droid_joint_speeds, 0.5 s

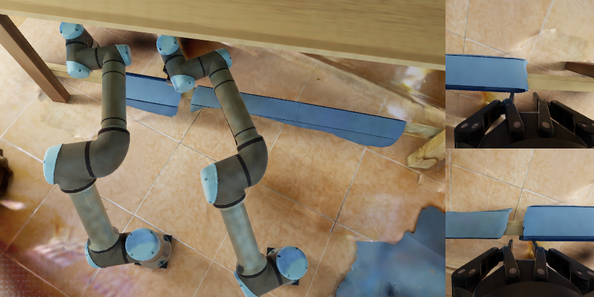R joints 120 -41 30 -90 -98 35, 692 230 285, 23 -2 -97, 9 100 0, 48. L joints 105 -58 60 -104 -95 17, 716 578 285, 22 -2 -97, 3 100 -1, 48. Camera -116 -36 1471, 39 5 -92, 12 -99 0

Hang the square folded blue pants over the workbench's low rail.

[0.19, -0.53, 0.67, -0.22, -0.12, 0.16, 0.18, 0.13, -0.51, 0.50, -0.11, -0.09, 0.11, 0.18]
